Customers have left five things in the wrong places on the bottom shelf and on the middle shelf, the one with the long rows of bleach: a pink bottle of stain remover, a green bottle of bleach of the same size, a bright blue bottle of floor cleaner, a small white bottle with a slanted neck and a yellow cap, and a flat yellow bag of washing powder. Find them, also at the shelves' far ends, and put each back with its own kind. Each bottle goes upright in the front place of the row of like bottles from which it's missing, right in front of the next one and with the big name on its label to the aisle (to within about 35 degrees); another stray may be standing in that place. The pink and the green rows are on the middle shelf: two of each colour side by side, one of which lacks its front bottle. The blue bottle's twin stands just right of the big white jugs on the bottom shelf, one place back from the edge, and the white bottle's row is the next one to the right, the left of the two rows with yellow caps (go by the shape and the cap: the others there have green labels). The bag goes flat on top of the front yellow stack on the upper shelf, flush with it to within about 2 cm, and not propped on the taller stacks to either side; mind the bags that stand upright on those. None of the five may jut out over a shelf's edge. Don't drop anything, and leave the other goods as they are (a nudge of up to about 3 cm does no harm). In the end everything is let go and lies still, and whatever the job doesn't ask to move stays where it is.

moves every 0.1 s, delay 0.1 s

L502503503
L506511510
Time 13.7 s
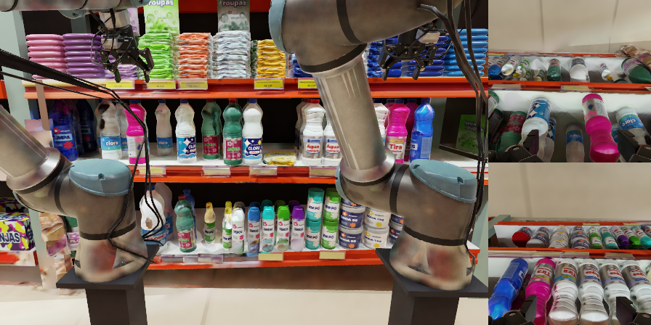C514 R620494486503588547400502504087 L412494494500587549400499500088

L513523520
L522539531500501500500
L530555541500502500500
L538572547501503500500
L544587548501503500500
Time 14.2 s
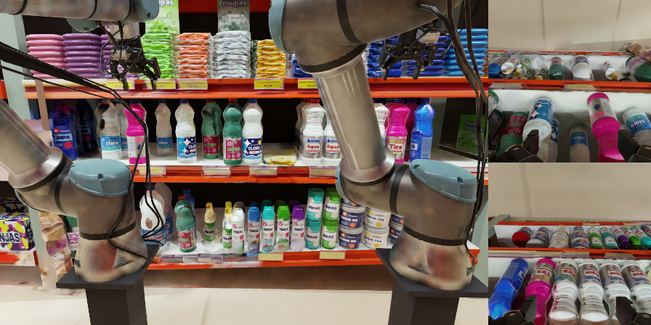C514 R620494486503588547400502504087 L418505502500587549400499501088

L548600545501504499500
L549610538501504499500
L548616528501504499500
L545618516501504499500
L539616504501504500500
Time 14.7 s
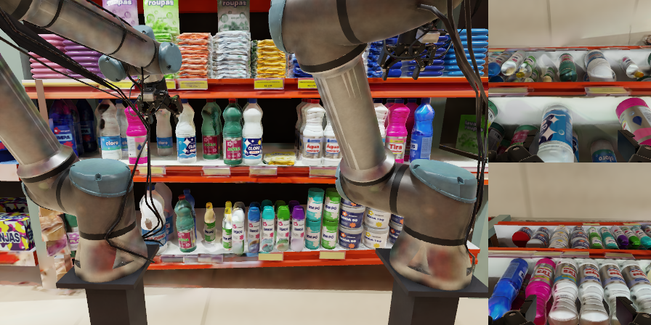C514 R620494486503588547400502504087 L432536514503587549400500505088

L533611493501504500500
L526602484501504500500
L519590478501503499500
L513577474501503499500
L508563474
